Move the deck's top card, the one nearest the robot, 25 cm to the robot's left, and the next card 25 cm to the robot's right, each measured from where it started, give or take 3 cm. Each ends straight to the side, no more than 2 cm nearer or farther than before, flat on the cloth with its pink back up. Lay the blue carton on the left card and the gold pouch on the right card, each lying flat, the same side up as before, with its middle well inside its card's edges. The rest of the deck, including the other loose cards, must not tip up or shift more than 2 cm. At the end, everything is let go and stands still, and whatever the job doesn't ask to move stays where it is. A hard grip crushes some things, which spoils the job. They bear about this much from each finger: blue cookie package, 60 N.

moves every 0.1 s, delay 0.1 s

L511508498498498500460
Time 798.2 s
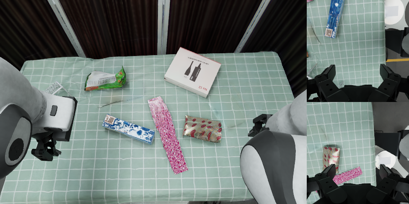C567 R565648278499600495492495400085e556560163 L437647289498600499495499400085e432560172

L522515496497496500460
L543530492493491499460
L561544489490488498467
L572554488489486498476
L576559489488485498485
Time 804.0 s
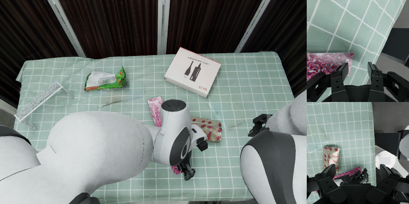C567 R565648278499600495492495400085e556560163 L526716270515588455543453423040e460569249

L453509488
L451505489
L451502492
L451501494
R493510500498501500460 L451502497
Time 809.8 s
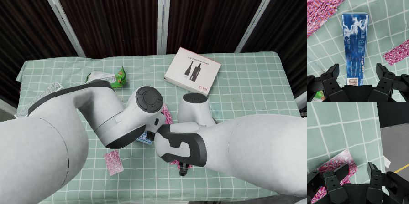C567 R528717275498588452480452414040e552564240 L476699310474596509468500405071e445558234

R556504493500496500500 L507505508
R555502494501496500500 L507505507
R553500494501495500500 L506505505
R552499494501495500500 L504503503
R552498494501495500500 L502502501
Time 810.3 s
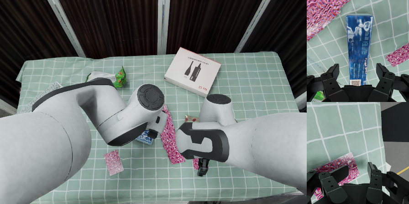C567 R545719275497587451480452415040e557564241 L477700312475596509468500405071e446559236

R552497495501496500500
R552497495501496500500
R552497495501496500500 L499498499
R552497494500496500500 L499498499
R551497494500496500500 L499498499
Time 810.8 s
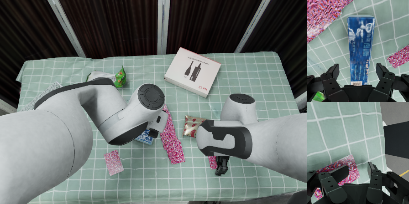C567 R562719276497588452480452414040e562564240 L478701313475597509468500405071e446559237

R551497495500496500500 L499498499
R550498497500495500500 L499498499
R550498498500495500500 L499498499
R545498498500496500500 L499498499
R540499498500496500500 L499498499
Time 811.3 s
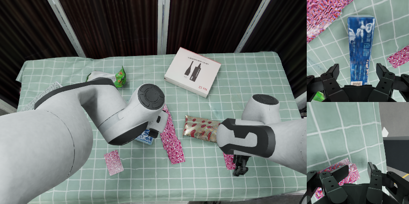C567 R578718275498588453481453414040e566564240 L478701313475597509468500405071e446559237

R531500498499496500500 L499498499
R524501497499496500500 L499498499
R516501497498495500500 L499498498
R512502497498495500500 L499499498
R510502496498495500500 L499500498
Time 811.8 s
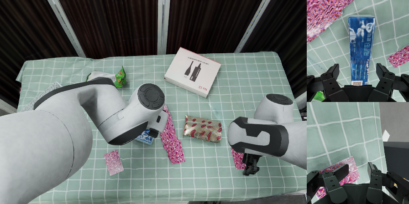C567 R586718276498589454480454413040e569564239 L478700313475597509468501405071e446559237

R510502496498496500500 L499500498
R509502496498496500500
R509502496498496500500
R508502496498497500500
R506502497
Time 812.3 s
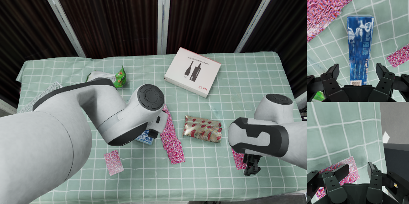C567 R587718275499588453482454413040e569564239 L477700312475596509468501405071e446559236

R504501498
hold
hold
R499498500
R499498500
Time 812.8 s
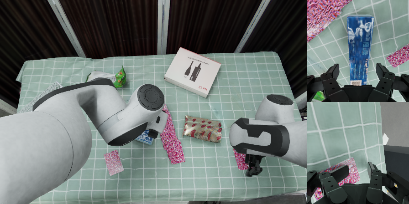C567 R588719275500588452484453413040e570565240 L477700312475596509468501405071e446559236

R499498500
R498498500
R498499500
R498499500
R498499500
R498499499
R498499500
R498499499
R498499499
R498499500
R498499499
R498499499
R498489499 L496517500
R499479499 L492533501
R499470500 L489542501500501499500
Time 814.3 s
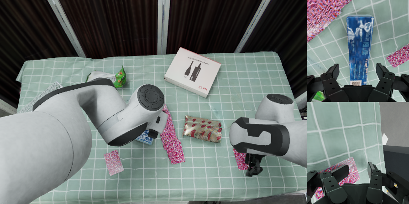C567 R588718275500587452484452414040e569564240 L477701312475596510467501406071e446559237

R500464500 L489548501
R500472499 L492541502
R499481499 L495532503
R499491497 L499520504
R499497496 L501512506
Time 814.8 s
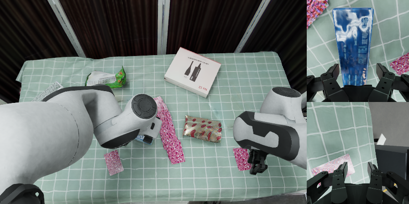C567 R588709276500588452483453414040e568561233 L473712311476597509466500406071e446563244

R499500496 L501507508501500500460
R499500497 L501506508501500500460
L501506507501500501460
L500507506500500501460
L500507504500500501460
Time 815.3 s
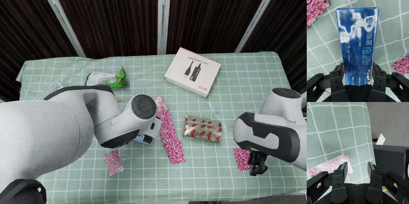C567 R588709275500587451483452414040e568560232 L473713312476597510466501406047e446563245

L500508503499500500460
L500508503499500500460
L500508503499500500460
L500508503499500500460
L500508503
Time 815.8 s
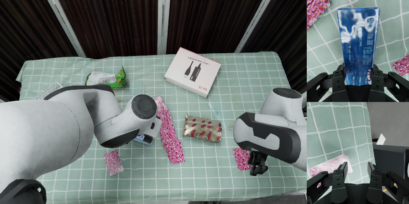C567 R588708275500588452483453414040e568560232 L473713312476597510466501406042e446563245

L500508503
L500508503
L500508503
L500508503
L500508503
L500508503
L500508503
L500508503
L500508503
L500508502
L500508502
L498488499
L497468496
L491463482
L484461469
L479465459
L475473449
L473479445
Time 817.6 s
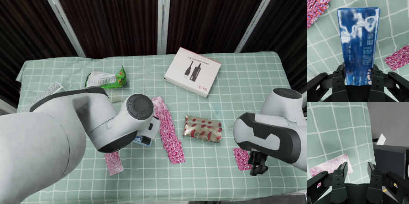C567 R588708275500588452483453413040e568560232 L472706307478597509467502406042e444559237

L473484446
L474489447
L476492449
L478495453
L483494464
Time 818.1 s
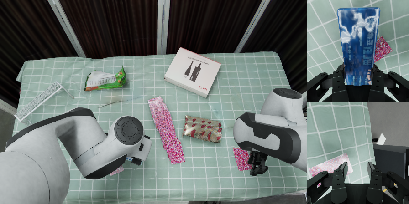C567 R588708275500588452483453413040e568560232 L464704291476597508467499406042e442555223

L488501475
L492506484
L494511490
L494513492
L496514493
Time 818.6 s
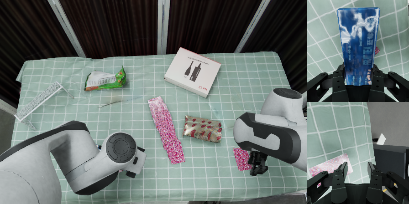C567 R588708275500588452483453413040e568560232 L461706284476597509466500406041e441554219

L498513493
L499512494
L499511495
L499511496
L499509497
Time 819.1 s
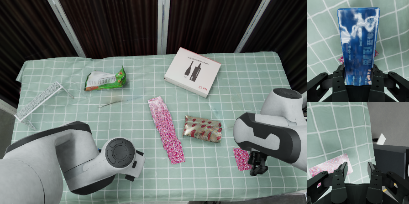C567 R588708275500588452483453413040e568560232 L460710282476597509466501406041e442555224

L499506499
L500503501
L500501502
hold
hold
